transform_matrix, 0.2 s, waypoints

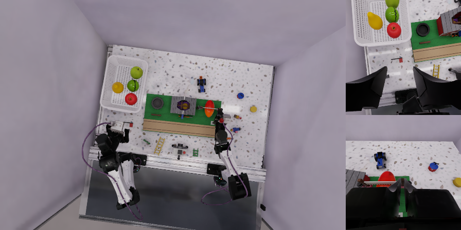R 386 -215 131, 98 2 -19, 2 -100 0, 6. L 205 338 238, 75 -9 -66, -12 -99 0, 67. Camera 274 52 1429, 4 1 -100, 13 -99 -1
right matrix: 0.192 0.020 0.981 0.386 0.001 -1.000 0.020 -0.215 0.981 -0.003 -0.192 0.131; gripper: 0.006
left matrix: 0.651 -0.119 0.749 0.205 -0.075 -0.993 -0.093 0.338 0.755 0.004 -0.656 0.238; gripper: 0.067

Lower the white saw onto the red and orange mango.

right matrix: 0.193 0.019 0.981 0.386 0.000 -1.000 0.019 -0.215 0.981 -0.003 -0.193 0.131; gripper: 0.019
left matrix: 0.651 -0.120 0.750 0.205 -0.076 -0.993 -0.093 0.338 0.755 0.003 -0.655 0.238
